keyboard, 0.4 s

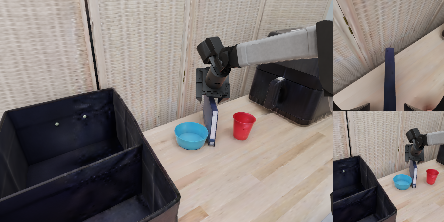R 160 366 705, 4 68 74, 100 0 -5, 60. Camera 491, 1 50 87, 100 -2 0

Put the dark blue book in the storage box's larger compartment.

> x1
